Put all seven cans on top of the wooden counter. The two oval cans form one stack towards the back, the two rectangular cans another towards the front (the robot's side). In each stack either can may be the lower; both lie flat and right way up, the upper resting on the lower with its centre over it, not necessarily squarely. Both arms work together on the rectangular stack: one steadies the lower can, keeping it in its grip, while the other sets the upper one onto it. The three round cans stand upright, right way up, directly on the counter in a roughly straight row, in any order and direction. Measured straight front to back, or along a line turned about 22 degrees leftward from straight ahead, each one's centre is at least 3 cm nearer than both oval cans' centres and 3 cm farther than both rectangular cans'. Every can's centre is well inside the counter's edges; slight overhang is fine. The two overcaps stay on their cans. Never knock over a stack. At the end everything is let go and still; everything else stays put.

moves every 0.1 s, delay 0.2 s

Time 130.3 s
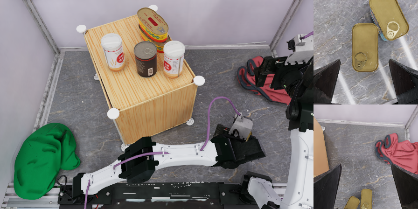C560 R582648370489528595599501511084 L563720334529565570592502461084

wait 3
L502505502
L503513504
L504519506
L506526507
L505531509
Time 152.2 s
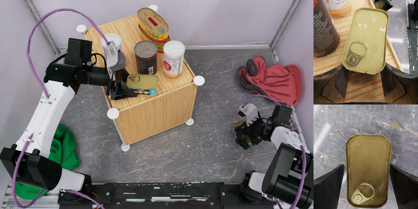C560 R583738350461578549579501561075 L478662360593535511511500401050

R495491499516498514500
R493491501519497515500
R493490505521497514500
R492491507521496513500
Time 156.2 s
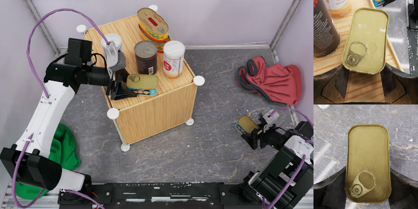C560 R582723349443543570578502562053 L478662360593535511511500401050

R497490499500499500490
R494480499
R484464498500496499490
R475453496500494499490
R461448492498491501490
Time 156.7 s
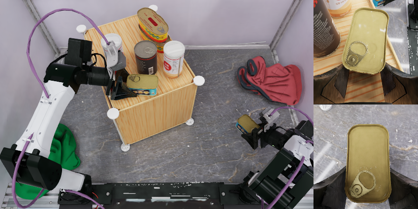C560 R582720349444543570578501562053 L478662360593535511511500401050

R454448488495491503490
R451451486492491504490
R452453486491492504490
R456454487491493503490
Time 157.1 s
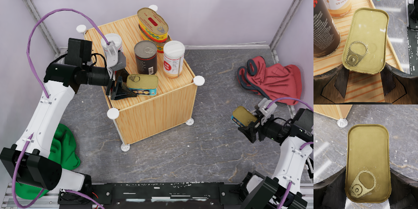C560 R571702348437540566570494571053 L478662360593535511511500401050

R460456489491495501490
R463455492491496499490
R464454495492497498490
R465453500494499497490
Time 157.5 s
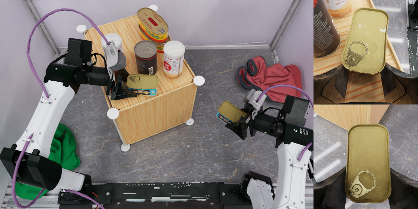C560 R554684343425539554558498582053 L478662360593535511511500401050

R465453504495501497490
R464455510495503497490
R463456518496504496490
R460458526498507496490
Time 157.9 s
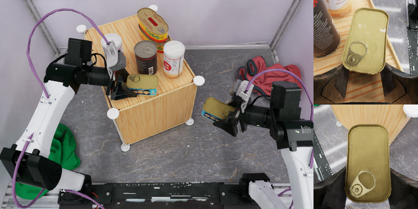C560 R539667337418540541545500590053 L478662360593535511511500401050

R457459531500509497490
R460466534502511497490
R464471537503513498490
R467471538506514499490
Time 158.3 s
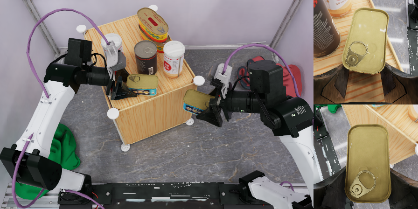C560 R523654337416544530536505593053 L478662360593535511511500401050

R478477533507514500490
R476478534507513501490
R473479535507513501490
R465473538508512502490
